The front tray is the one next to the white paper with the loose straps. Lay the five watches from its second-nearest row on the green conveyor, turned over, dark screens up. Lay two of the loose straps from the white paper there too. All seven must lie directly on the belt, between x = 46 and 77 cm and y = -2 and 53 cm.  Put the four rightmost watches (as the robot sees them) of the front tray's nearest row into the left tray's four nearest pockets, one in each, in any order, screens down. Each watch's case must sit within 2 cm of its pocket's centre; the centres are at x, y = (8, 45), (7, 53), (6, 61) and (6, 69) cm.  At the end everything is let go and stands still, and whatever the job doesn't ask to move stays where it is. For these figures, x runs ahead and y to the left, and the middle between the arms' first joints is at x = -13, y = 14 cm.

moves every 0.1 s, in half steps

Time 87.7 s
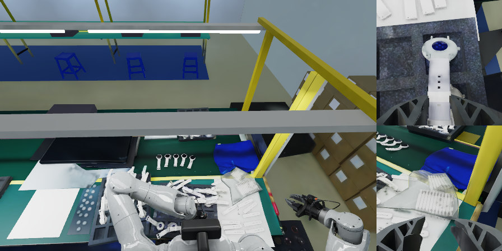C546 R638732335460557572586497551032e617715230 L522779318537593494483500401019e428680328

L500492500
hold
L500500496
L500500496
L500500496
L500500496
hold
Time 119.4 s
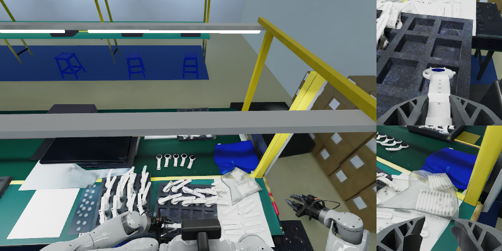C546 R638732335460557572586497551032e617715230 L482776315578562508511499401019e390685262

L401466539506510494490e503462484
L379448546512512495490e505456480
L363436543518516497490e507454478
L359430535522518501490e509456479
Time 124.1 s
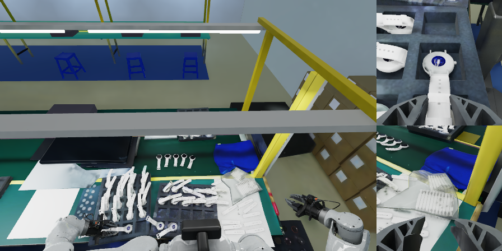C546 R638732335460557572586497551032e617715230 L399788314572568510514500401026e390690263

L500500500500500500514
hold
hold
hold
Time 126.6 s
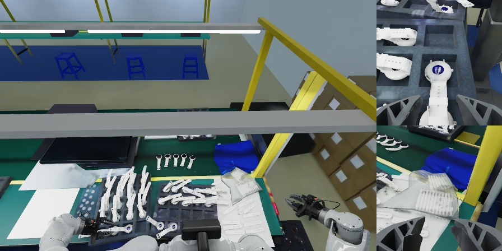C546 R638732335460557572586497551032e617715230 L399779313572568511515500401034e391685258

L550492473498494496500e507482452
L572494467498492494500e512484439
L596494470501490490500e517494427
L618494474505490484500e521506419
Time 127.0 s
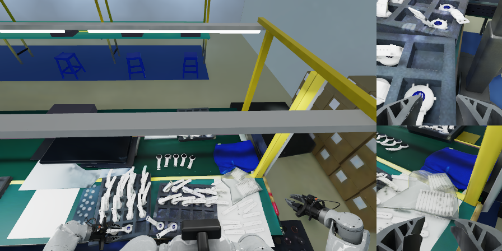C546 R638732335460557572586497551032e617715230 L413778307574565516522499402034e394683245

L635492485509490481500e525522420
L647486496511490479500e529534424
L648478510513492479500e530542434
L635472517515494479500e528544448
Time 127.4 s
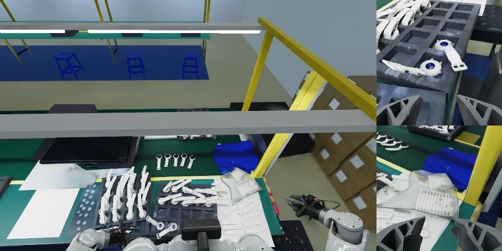C546 R638732335460557572586497551032e617715230 L440775307580554526529503404034e399689231

L609472517515496483500e522540463
L569480511509500489500e515528479
L530490504502500494500e505514492
L508498501
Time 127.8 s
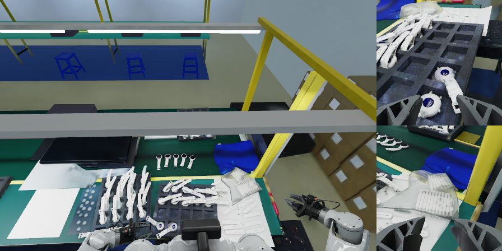C546 R638732335460557572586497551032e617715230 L452772310583547530530507405034e402694226

hold
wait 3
L511518487496492502500e513504479
L536550468485470507500e548514437
L563564464481454511500e582524407
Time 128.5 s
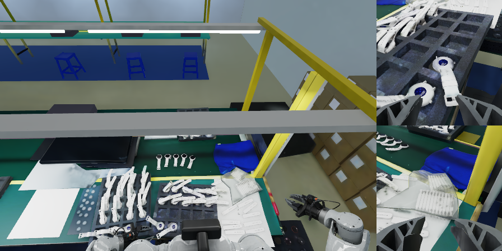C546 R638732335460557572586497551032e617715230 L455780306575554538544502410034e407695220

L566540478488462505500e575522423
L540508495498482500500e538512466
L512498501
hold
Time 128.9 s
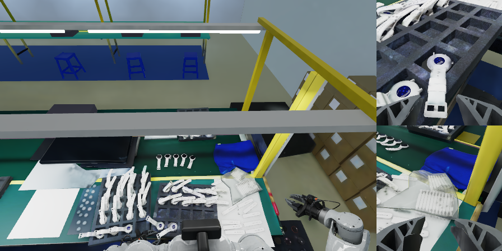C546 R638732335460557572586497551032e617715230 L462783304569556545555500416034e415697212

hold
hold
L506508506500502500500
L513516513
L515520517500504500500
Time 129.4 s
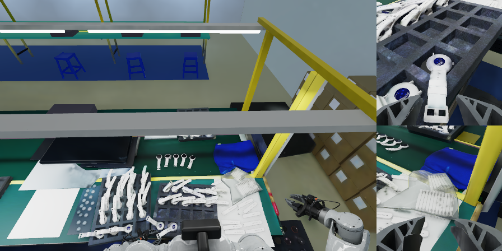C546 R638732335460557572586497551032e617715230 L463784305570556545554500416034e414699213

L515518515
L515518515
L517518513
L515516511
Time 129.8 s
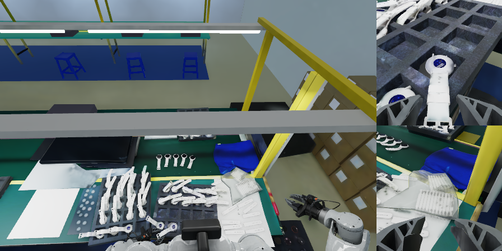C546 R638732335460557572586497551032e617715230 L467788308570556544553500415034e412703216

L511512509
L508508507
L504506504
L500504502500502500466
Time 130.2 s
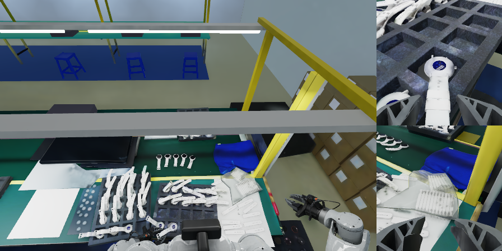C546 R638732335460557572586497551032e617715230 L469789309571556544553500415028e411705218

L498504502500502500466
L498502502500500500479
L498502500500500500482
L498502500500500502482
L498502500500500502482
L500490500
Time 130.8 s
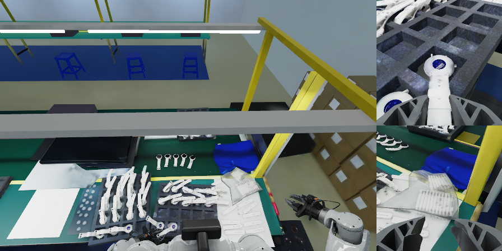C546 R638732335460557572586497551032e617715230 L468789309571556543552500415019e411705218

L500478500
L500468502
L500468502
L500468500
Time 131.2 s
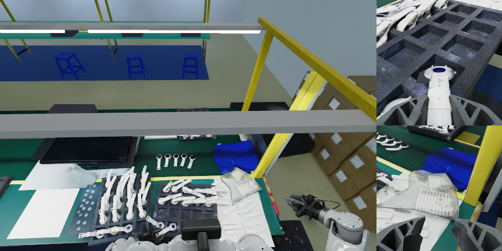C546 R638732335460557572586497551032e617715230 L468784309570556543552500415019e412702216

L500468500
L500468500
L502468502
L502480500
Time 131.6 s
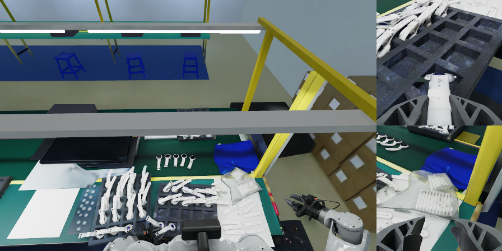C546 R638732335460557572586497551032e617715230 L468778309570556543552500415019e413699214

L502492500
hold
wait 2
L494494502500502500490e500500500
L472488502502510506490e500498500
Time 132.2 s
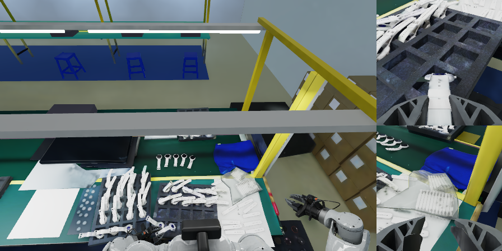C546 R638732335460557572586497551032e617715230 L468777309571557541550500414019e413699214

L440478502503516514490e498496500
L412466502505520520490e498492500
L398454497502524524490e498490500
L392448495500524526490e496492502
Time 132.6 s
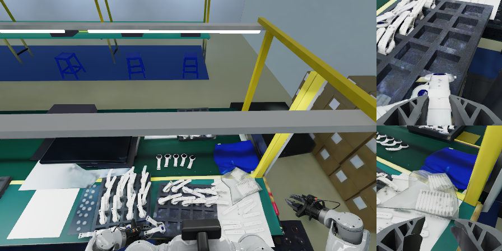C546 R638732335460557572586497551032e617715230 L452770307569566530535506406019e413697214

L398446491500520526490e498492500
L416450492501516522490e500492500
L448466495501508514490e500494498
L476486500502502506490e500498498
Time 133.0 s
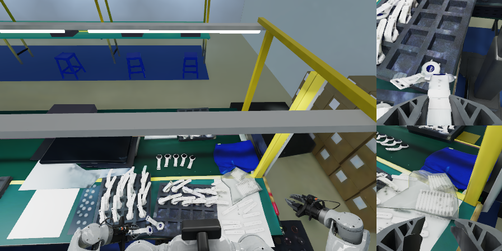C546 R638732335460557572586497551032e617715230 L438762305563574523524510403019e412696214

L494496500
hold
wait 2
L496502502500502498490e494500506
L487508507499504492490e478498523
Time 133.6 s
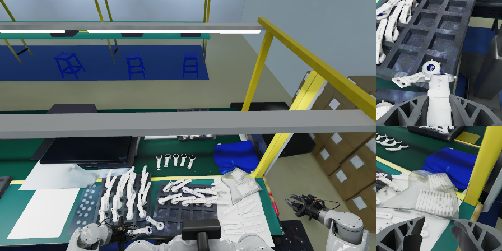C546 R638732335460557572586497551032e617715230 L438762305564573523523510403019e411696216

L479520515495508486490e457496545
L467530520493510482490e443494566
L456536525491508481490e441492580
L448540529491508483490e444492590
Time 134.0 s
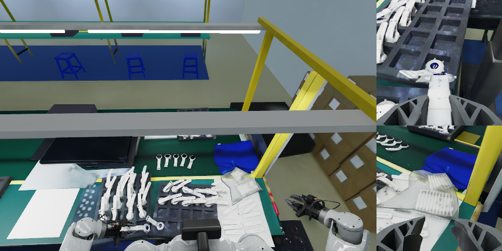C546 R638732335460557572586497551032e617715230 L431767310575564516518504402019e401695228

L446540530493508487490e450492593
L448538533495504492490e460492588
L456532527496502496490e473494570
L469522514e485498545
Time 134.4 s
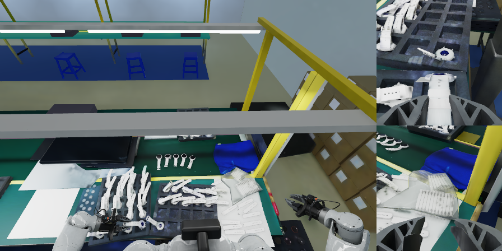C546 R638732335460557572586497551032e617715230 L422772317579560512514501401019e394694243

L486510503e495500520
L496504500
hold
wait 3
L500512498
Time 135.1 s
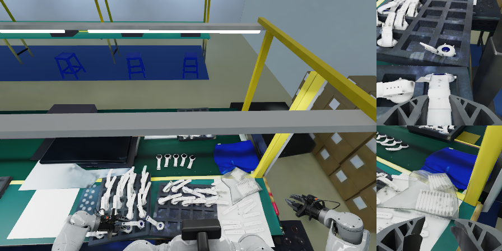C546 R638732335460557572586497551032e617715230 L421773317579560512514501401019e393693246

L500522498
L500526498
L500526498
L498526498
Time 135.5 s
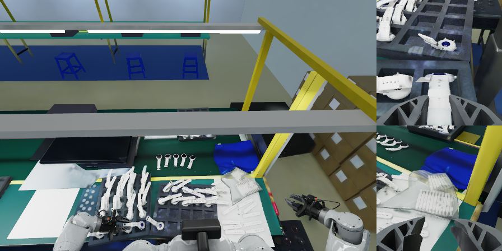C546 R638732335460557572586497551032e617715230 L421777317579560512514501401019e393693248

L498526498e494494528
L496526500e494492528
L494526498
L490524497
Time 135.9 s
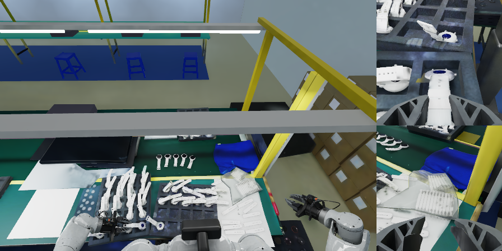C546 R638732335460557572586497551032e617715230 L420783317579560512514501401019e391692253

L490524495
L492522497
L496520498
L498514498
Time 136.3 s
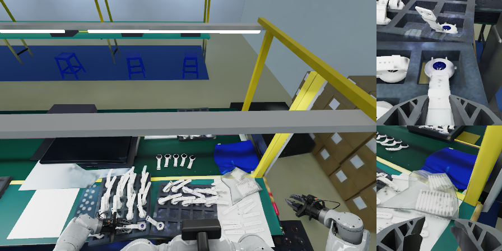C546 R638732335460557572586497551032e617715230 L419787317579560512514501401019e391692257

L498510498
L498506500498500500516
L498504500498500500516
L500502500500502500514
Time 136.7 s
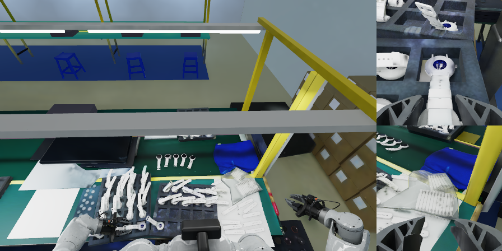C546 R638732335460557572586497551032e617715230 L419788317579560511514500401032e391692258

hold
hold
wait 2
L496488500
L494476500
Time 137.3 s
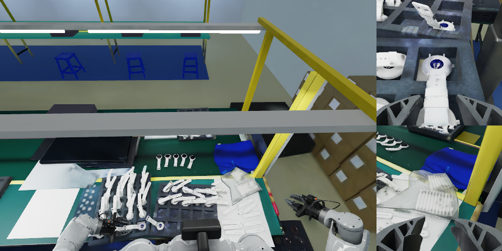C546 R638732335460557572586497551032e617715230 L418787316579560510513499401033e391692257

L496468506
L498466506
L498466506
L496468506
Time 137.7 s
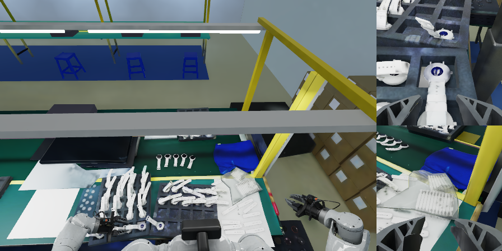C546 R638732335460557572586497551032e617715230 L417781316579560510514499401033e392692252

L496468506
L496466504
L496466506
L496466506
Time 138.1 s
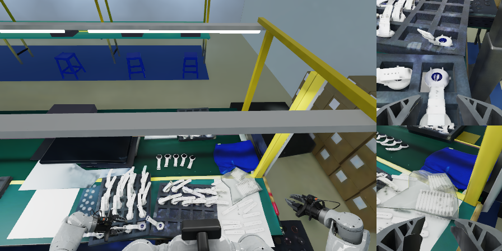C546 R638732335460557572586497551032e617715230 L416775315579560510513499401033e392692249

L498478506
L502490506
L502496504
L502496504
L502496504
L502496504
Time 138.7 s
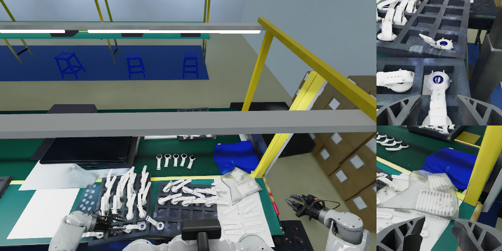C546 R638732335460557572586497551032e617715230 L416774316579560510513499401033e393692248

hold
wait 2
R496504504500498500500e502498502
R485518513498488496500e509496511
R470540524498476494500e518492523
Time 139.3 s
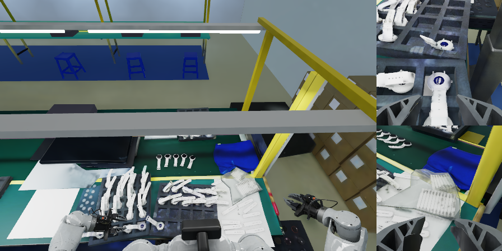C546 R636734337457558569583495556032e619714232 L416773316579560511513500401033e393692248

R458560529497466492500e526488534
R446578530495458490500e531482542
R436590526493450487500e535478550
R435602514491446487500e534474556
